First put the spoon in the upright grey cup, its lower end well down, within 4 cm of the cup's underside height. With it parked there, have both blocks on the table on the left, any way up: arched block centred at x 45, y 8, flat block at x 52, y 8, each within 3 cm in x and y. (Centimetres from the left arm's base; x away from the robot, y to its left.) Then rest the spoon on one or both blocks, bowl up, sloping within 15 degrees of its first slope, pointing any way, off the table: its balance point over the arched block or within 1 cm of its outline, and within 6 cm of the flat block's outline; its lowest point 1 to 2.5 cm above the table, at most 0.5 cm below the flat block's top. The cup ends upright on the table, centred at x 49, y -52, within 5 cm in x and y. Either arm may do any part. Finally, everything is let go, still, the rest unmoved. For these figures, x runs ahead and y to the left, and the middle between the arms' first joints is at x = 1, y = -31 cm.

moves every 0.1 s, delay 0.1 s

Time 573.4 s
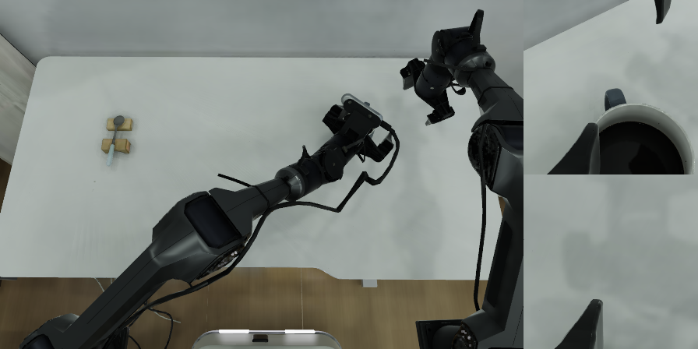C571 R595690357516599503540496408096 L561678341557550566577497436099

L476509499499496504500
L480520503499496505500
L482526505499495504500
L482529506499495505500
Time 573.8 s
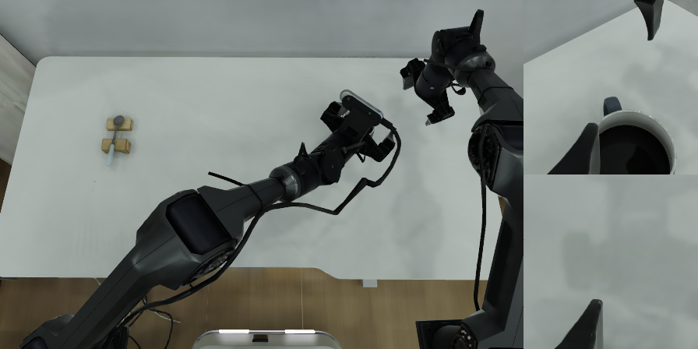C571 R595690357516599503540496408096 L559672339557549566577497436099

L482528506499495505500
L483527506499496505500
L485525505498497504500
L488521505498497503500
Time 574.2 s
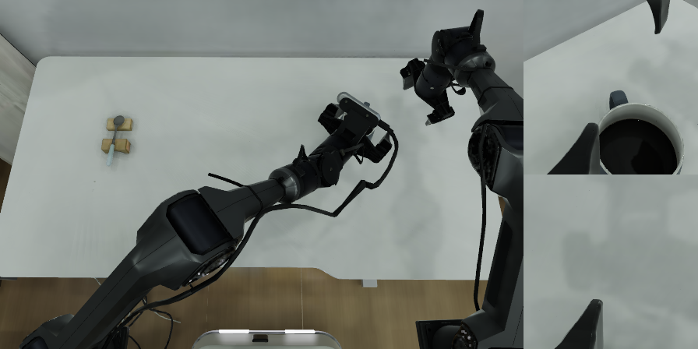C571 R595690357516599503540496408096 L557674339555550567578499437099

L492513504
L496505502
hold
hold
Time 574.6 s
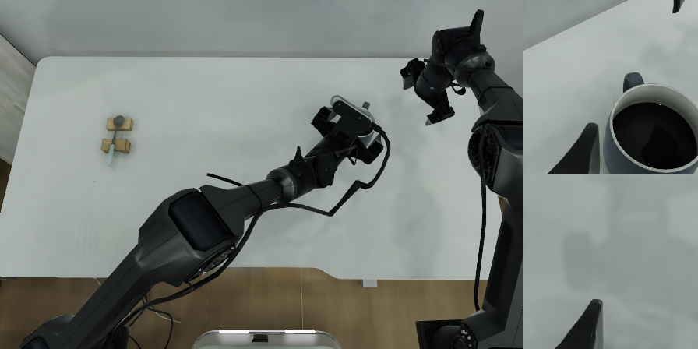C571 R595690357516599503540496408096 L554678340552552568579500439099

hold
hold
hold
hold
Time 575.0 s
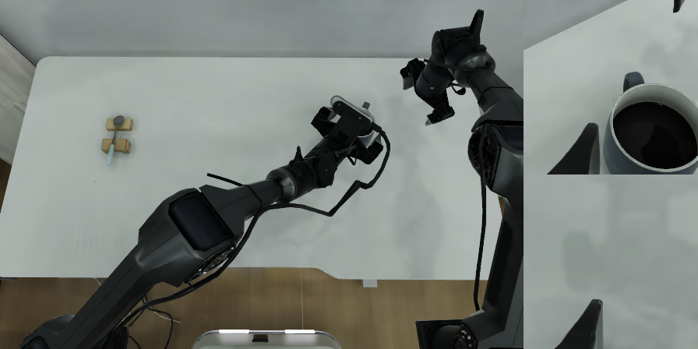C571 R595690357516599503540496408096 L554678340552552568579500439099

hold
hold
hold
hold
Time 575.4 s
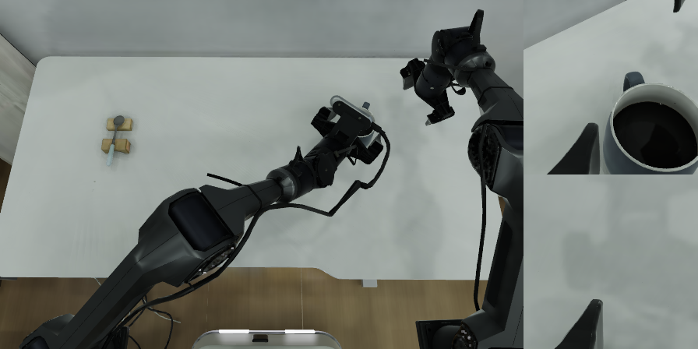C571 R595690357516599503540496408096 L554678340552552568579500439099

hold
hold
hold
hold
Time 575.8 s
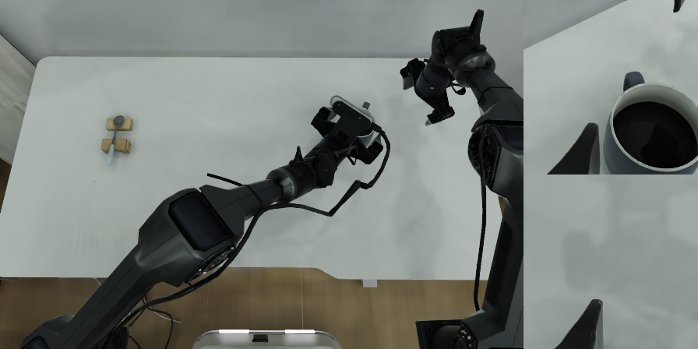C571 R595690357516599503540496408096 L554678340552552568579500439099

done
